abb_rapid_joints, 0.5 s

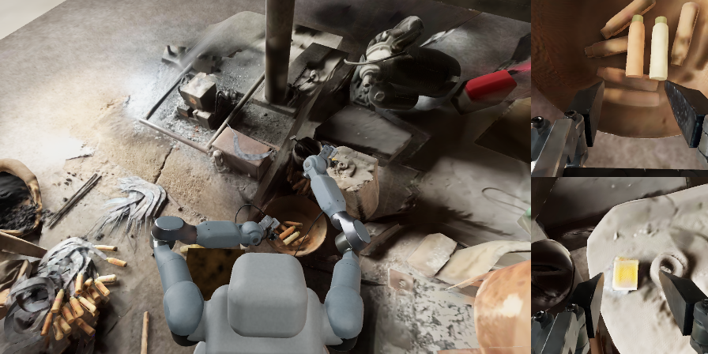R joints 1 72 -23 45 87 -21 62, 816 -344 383, 60 -47 -65, -61 -79 0, 48. L joints -5 -61 79 -93 -91 25 -27, 477 -51 193, 37 -38 -85, -73 -69 -1, 50. Camera -85 11 1614, 53 0 -85, 2 -100 2
T_ROB_R: MoveAbsJ [0.9,72.0,-22.6,45.3,86.6,-20.7,61.9], vmax, fine, tool0;
T_ROB_R: g_MoveTo 47.7;
T_ROB_L: MoveAbsJ [-4.9,-61.2,79.2,-92.8,-90.5,25.0,-27.2], vmax, fine, tool0;
T_ROB_L: g_MoveTo 49.6;

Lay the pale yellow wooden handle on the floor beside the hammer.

T_ROB_R: g_MoveTo 46.4;
T_ROB_L: MoveAbsJ [-2.7,-70.4,82.2,-83.4,-90.4,23.7,-24.5], vmax, fine, tool0;
T_ROB_L: g_MoveTo 42.6;
